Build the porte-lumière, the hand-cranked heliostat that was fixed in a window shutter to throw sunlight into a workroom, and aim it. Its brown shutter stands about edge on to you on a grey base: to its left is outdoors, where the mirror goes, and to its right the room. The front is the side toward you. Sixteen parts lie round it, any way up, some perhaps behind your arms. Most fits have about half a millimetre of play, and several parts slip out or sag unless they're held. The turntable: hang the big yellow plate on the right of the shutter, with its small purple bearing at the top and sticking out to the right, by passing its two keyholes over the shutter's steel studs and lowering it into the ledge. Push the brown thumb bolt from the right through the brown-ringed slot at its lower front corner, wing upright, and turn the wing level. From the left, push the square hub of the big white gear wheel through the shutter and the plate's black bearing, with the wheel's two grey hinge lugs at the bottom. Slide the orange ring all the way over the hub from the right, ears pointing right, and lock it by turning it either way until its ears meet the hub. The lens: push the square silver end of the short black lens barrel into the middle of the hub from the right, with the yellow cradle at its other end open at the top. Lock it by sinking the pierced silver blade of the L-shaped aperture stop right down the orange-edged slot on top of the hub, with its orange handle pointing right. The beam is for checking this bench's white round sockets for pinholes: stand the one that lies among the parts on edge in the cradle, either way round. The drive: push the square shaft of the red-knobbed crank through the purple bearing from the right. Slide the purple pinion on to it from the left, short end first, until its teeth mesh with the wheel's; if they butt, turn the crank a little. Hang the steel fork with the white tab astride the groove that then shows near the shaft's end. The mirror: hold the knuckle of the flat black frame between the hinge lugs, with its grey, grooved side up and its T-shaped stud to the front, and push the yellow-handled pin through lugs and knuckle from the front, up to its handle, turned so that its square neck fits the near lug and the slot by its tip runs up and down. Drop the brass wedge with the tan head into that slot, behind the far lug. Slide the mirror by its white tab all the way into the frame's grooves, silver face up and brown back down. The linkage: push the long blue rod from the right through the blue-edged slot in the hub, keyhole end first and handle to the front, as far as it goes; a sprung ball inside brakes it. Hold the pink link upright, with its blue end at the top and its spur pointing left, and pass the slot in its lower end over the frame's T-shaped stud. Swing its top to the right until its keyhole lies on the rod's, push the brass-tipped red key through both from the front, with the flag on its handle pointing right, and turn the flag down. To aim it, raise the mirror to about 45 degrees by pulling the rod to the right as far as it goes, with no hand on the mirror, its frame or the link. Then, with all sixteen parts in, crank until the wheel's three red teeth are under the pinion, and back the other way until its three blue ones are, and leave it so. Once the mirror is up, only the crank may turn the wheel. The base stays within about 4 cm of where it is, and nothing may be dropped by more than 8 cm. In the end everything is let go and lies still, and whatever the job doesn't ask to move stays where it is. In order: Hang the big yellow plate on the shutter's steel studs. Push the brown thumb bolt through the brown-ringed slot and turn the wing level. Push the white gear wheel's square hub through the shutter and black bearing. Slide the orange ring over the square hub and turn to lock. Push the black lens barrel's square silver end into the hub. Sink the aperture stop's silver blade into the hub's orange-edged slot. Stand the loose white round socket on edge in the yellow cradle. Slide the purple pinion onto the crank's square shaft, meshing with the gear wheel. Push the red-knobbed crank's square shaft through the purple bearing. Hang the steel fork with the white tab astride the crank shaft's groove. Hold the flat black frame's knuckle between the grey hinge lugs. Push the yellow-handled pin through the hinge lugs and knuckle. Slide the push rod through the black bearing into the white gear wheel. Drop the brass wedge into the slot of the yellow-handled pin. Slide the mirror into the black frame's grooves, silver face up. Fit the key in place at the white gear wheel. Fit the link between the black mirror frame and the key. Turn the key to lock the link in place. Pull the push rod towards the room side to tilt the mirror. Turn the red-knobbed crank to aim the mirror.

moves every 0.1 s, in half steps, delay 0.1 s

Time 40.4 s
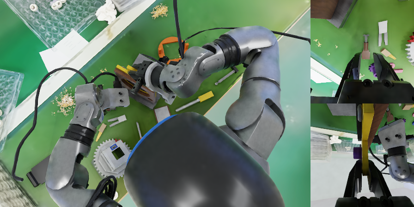C579 R486639302436568536450499413008e554614308 L462678284500600500516500401025e458620240

R500504500
R500506500
R501508499
R503512497
R503512497499498501494
R503512497
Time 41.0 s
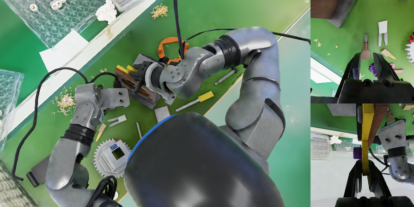C579 R486640302436568536450499413008e555615307 L462678284500600500516500401025e458620240

R503510497
R501508499
R501508499
R501508499
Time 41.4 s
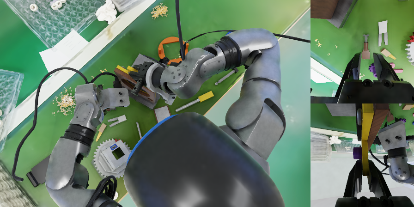C579 R486640302436568536450498413008e555615307 L462678284500600500516500401025e458620240

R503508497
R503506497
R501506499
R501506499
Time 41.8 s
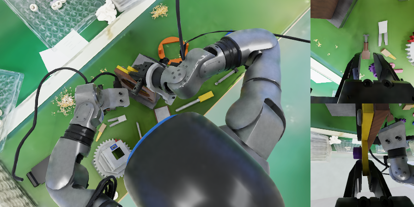C579 R486640302435567536450498413008e555615307 L462678284500600500516500401025e458621240

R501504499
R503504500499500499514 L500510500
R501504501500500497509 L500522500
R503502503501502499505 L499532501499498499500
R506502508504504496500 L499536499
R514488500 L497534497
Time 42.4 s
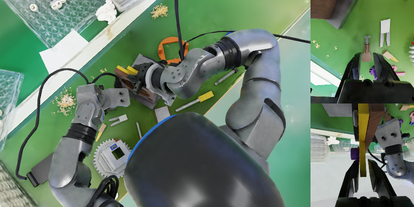C579 R485641301435568534451496413017e556615307 L463681285500600500517500401025e459622241

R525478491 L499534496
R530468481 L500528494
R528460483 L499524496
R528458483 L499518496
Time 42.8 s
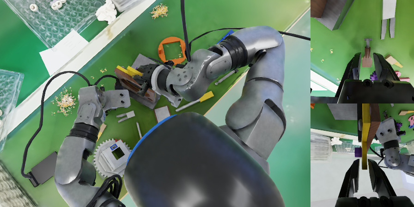C579 R490638300437569535451499413017e558613307 L463686285501600500517500401025e461624242

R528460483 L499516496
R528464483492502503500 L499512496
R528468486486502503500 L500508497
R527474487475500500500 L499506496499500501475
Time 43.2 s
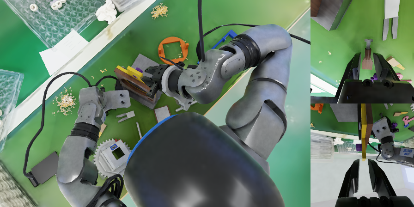C579 R495633297438571533449495414017e561611306 L462687285501600500517500402025e462625242

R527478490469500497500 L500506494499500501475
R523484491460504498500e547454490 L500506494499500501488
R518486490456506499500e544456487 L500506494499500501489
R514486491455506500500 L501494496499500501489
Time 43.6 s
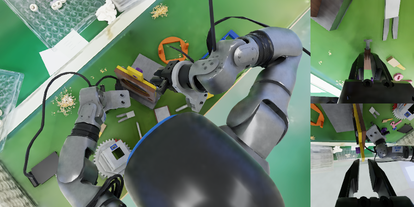C579 R501631295440578519448481417017e566611304 L462687285501600500517500401012e462624242

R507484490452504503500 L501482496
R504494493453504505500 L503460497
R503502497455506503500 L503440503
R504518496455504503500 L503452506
